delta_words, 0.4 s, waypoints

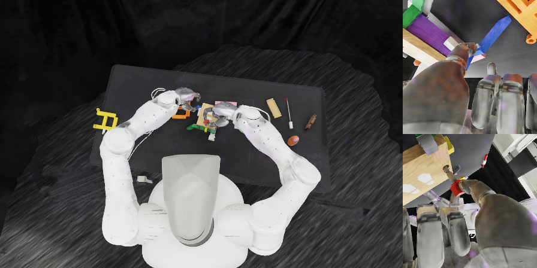R 15 1131 413, -65 73 -22, 37 5 -93, 8, tips -39 -87 193, -39 -101 194, -24 -78 98, -3 -82 92, 18 -87 80. L -39 1206 534, 34 94 -4, 25 -5 97, 36, tips -46 71 198, -46 117 198, -25 75 101, -5 78 96, 15 80 86. Camera 1288, -1 96 30, 100 1 0

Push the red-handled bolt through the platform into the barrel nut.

R right 3 down 10 near 1 tipnear 1 tipright 2 close 8t500500500r500500500 L right 0 tipaway 0 close 1i500500500l500500500
